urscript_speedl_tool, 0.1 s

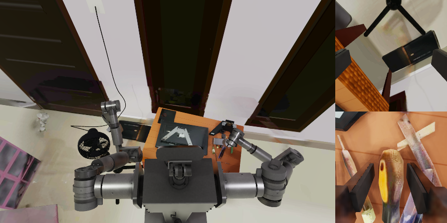R 360 1361 610, 6 90 44, 99 0 -14, 33. L -385 1262 655, 1 100 -1, -73 2 68, 80. Camera 1380, -2 84 54, 100 2 0

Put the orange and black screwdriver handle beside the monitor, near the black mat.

speedl(in_tool([0.000, 0.000, 0.000, 0.00, -0.01, 0.03]), a=5) # right
rq_move(211) # right
speedl(in_tool([0.000, 0.000, 0.000, 0.00, 0.00, 0.00]), a=5) # left
rq_move(0) # left
